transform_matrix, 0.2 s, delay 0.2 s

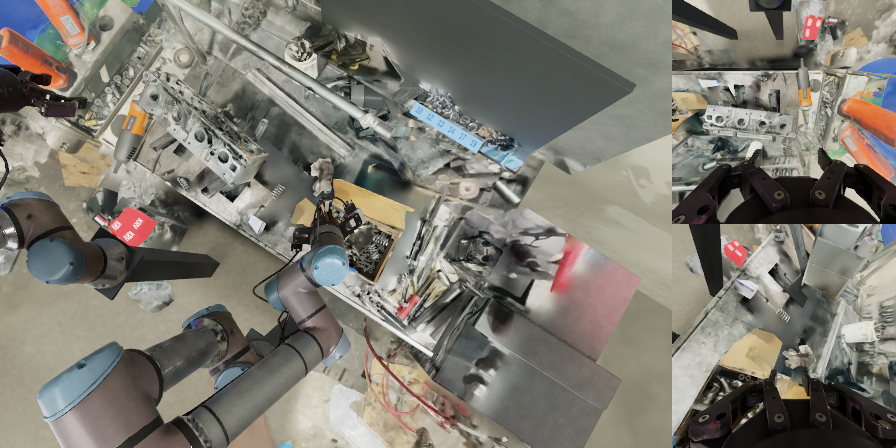R 479 -204 131, 40 35 -85, 77 37 51, 43. L 371 339 421, 51 -1 -86, 1 100 -1, 88. Camera 362 -325 1170, 10 7 -99, 54 -84 0
right matrix: -0.492 0.775 0.397 0.479 0.862 0.369 0.347 -0.204 0.123 0.513 -0.849 0.131; gripper: 0.043
left matrix: -0.863 0.009 0.506 0.371 0.005 1.000 -0.009 0.339 -0.506 -0.005 -0.863 0.421; gripper: 0.088

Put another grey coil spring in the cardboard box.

right matrix: -0.844 0.216 0.492 0.461 0.395 0.870 0.296 -0.113 -0.364 0.444 -0.819 0.081
